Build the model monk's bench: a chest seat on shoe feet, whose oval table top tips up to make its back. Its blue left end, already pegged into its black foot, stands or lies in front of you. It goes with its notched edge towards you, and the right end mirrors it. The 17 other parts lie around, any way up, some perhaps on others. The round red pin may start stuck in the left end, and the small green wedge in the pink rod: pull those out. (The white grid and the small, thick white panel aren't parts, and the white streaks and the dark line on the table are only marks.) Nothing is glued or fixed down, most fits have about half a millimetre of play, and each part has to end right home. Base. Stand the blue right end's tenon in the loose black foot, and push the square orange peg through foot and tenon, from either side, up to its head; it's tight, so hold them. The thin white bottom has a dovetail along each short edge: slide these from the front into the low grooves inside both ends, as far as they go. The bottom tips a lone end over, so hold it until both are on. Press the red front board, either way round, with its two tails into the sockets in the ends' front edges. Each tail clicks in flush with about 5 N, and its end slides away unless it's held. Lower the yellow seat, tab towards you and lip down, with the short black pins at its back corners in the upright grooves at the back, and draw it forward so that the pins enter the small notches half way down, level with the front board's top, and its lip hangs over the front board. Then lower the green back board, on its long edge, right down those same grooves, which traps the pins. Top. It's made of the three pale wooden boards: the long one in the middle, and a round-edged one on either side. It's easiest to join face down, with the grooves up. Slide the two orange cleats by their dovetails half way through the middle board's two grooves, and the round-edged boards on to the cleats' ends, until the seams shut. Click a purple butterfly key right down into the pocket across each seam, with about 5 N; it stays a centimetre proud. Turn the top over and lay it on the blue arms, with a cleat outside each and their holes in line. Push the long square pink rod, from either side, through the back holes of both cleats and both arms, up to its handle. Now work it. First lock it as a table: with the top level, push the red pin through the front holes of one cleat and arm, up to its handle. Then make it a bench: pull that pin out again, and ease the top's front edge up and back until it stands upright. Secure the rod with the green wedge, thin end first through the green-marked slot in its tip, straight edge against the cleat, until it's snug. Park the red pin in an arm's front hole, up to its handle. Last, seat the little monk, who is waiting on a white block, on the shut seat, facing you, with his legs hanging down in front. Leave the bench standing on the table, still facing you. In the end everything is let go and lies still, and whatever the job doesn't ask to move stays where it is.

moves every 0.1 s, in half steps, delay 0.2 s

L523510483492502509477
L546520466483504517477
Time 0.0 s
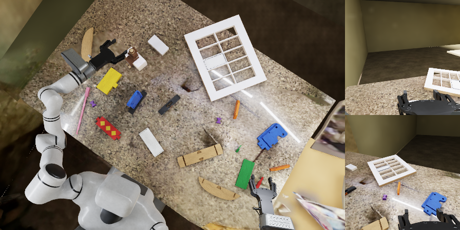C583 R590735223510557581599502486062e549724135 L451737355567529569571502430062e385745257

L552512466487506518486
L546512469490504518500
L552518463486504519500
L550514465487506518500
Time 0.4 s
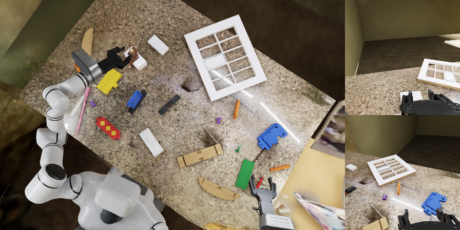C583 R590735223510557581599502486062e549724135 L459741349564543564570501429040e387742262

L549512463487506518500
L550518459484504518500
L552514460487504518500
L549514460487502518500
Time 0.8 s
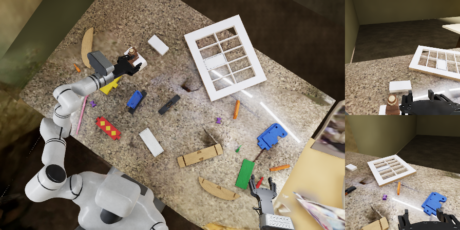C583 R590735223510557581599502486062e549724135 L469746341559558556568500427040e394737271

L550518456486502519500
L551518457487504518500
L548522455485504516500
L547526451484502518500
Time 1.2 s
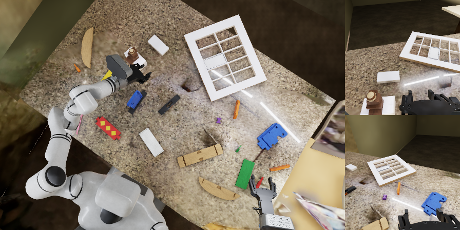C583 R590735223510557581599502486062e549724135 L478750333551571548568501426040e404731278

L547526451484502518500
L542530449484502518500
L538536448484502518500
L537538447485502516500
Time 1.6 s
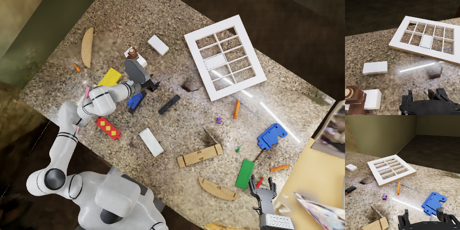C583 R590735223510557581599502486062e549724135 L487756323542582539567501426040e417725281

L532542446485500516500
L527548446484500515500
L523544451485502514500
L514528469491502510500
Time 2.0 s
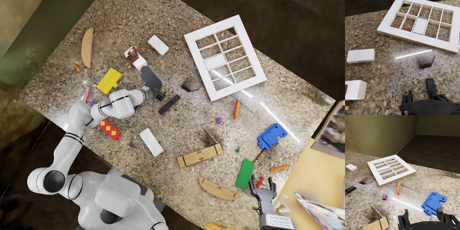C583 R590735223510557581599502486062e549724135 L493764313532590530567501426040e427722279

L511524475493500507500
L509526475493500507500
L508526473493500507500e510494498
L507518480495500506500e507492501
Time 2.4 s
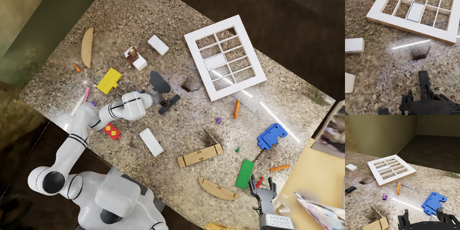C583 R590735223510557581599502486062e549724135 L495771307525594523567500426040e432722277

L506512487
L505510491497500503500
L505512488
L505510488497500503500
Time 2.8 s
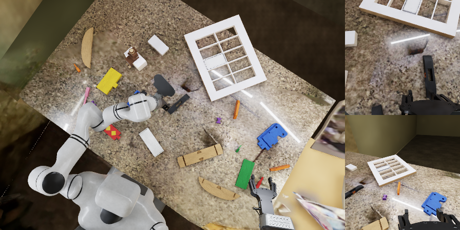C583 R590735223510557581599502486062e549724135 L496774303522596520568500426040e434721277

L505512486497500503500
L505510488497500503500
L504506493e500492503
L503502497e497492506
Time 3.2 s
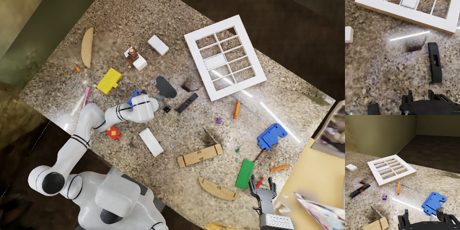C583 R590735223510557581599502486062e549724135 L497776301520596518568500426040e436721276

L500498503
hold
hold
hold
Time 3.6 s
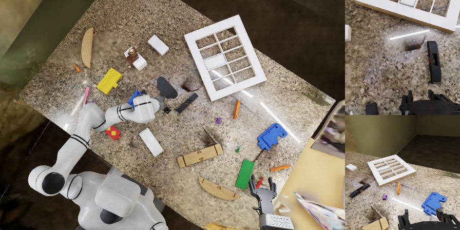C583 R590735223510557581599502486062e549724135 L497777300519597518568500426040e435721276

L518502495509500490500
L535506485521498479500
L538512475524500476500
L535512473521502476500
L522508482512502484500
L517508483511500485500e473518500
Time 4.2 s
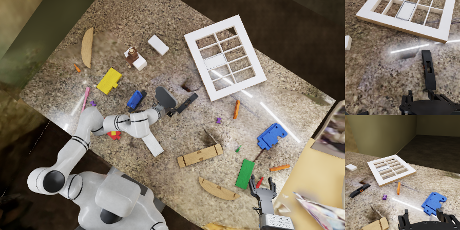C583 R590735223510557581599502486062e549724135 L504778299531589532569502427040e432729273

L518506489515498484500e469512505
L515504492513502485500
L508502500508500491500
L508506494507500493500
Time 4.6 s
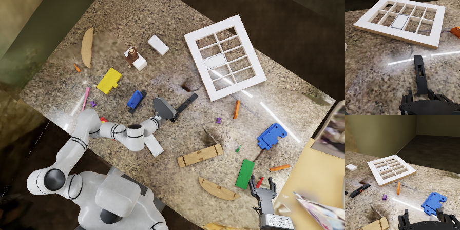C583 R590735223510557581599502486062e549724135 L508779295542582540569501427040e427734272

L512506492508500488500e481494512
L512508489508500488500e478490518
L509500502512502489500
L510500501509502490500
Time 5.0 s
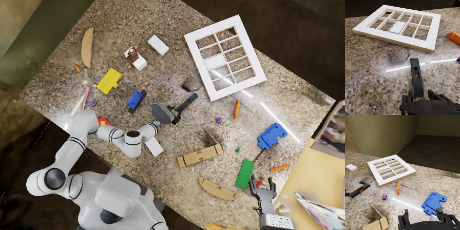C583 R590735223510557581599502486062e549724135 L510780293547576544569500427040e424735272

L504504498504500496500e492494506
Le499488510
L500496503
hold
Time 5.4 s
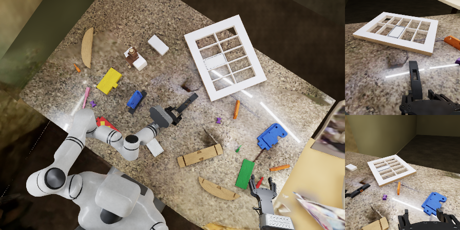C583 R590735223510557581599502486062e549724135 L512781293551571548568500427040e421735273

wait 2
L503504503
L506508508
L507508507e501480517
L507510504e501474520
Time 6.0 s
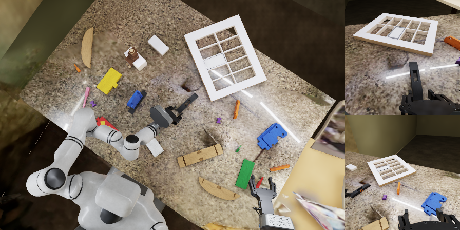C583 R590735223510557581599502486062e549724135 L512781294551571548568500427040e421734274

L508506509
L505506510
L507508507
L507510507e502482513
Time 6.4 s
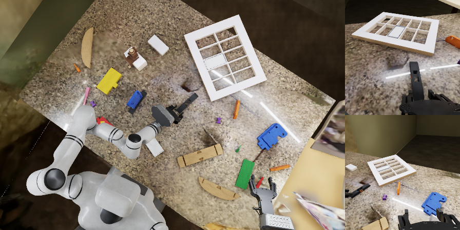C583 R590735223510557581599502486062e549724135 L513783295551571548568500427040e422731276

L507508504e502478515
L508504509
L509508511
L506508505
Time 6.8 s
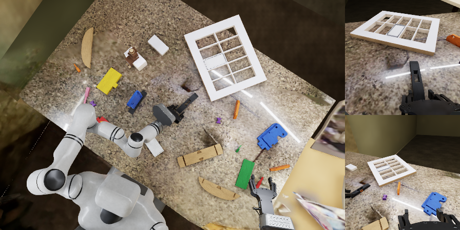C583 R590735223510557581599502486062e549724135 L514785296551571548568500427040e423729277

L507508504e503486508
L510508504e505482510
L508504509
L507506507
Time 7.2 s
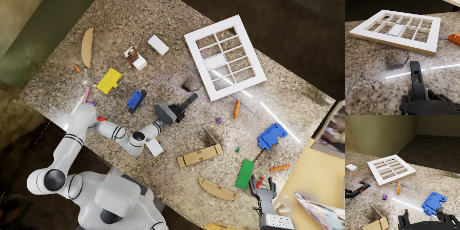C583 R590735223510557581599502486062e549724135 L516787297551571548568500427040e423728278

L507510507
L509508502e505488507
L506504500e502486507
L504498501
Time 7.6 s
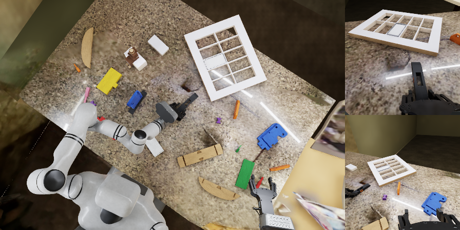C583 R590735223510557581599502486062e549724135 L517789299551571548569500427040e424726278

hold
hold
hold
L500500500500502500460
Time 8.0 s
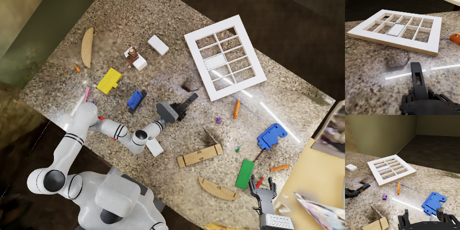C583 R590735223510557581599502486062e549724135 L517789299551571548568500427040e425725279

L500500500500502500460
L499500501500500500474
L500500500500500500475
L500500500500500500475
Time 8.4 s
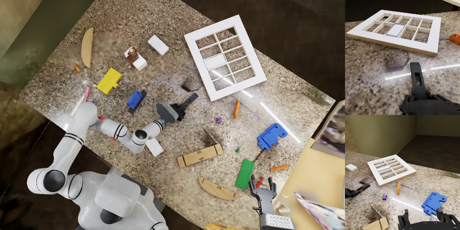C583 R590735223510557581599502486062e549724135 L517789299552571548568500426026e425725279

L499500499500500500475
hold
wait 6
R493506529496506510477 L500480500
R486510557491512519477 L500462500
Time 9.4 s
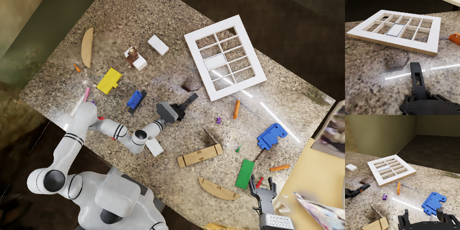C583 R590735223510557581599502486062e550724136 L517789299552571548568500426026e425725279

R488504559491508513486 L504456504
R489502557491510513500 L509460502506504500490
R485508565491514519500 L516456501511506502490
R485502559492508515500 L518460498511506502490
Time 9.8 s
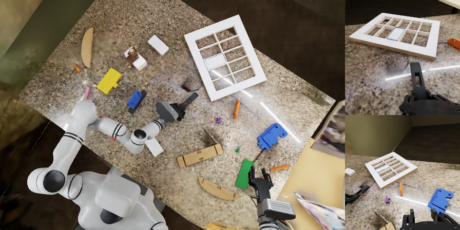C583 R587737233509563577596514477040e555722141 L517783299552571548568501426026e426722280

R485502559492508515500 L525464496513506504490
R485506565490514518500 L529468494514508505490
R485504559492510515500 L531472490513508504490
R484500560494510513500 L531476490513508504490
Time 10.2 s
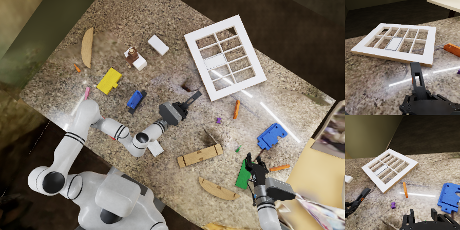C583 R584740245506570571591526467040e561717150 L521775299552568552565509424026e430718280

R481506566491516519500 L535476491514510505490e538472491
R479502559492510515500 L535476491513508504490e535472491
R481502558492510515500 L536476489514508502490
R478506564490516518500 L539476489516508503490
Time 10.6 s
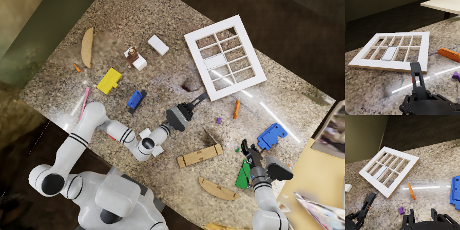C583 R580742257504575566583535456040e566713162 L526771298553564556560518422026e437714279

R476504559492512515500 L535480488513508504490
R474502560495512514500 L536480489513508504490
R472508564491516519500 L538480491517510505490
R472506558491512516500 L536480487516508503490
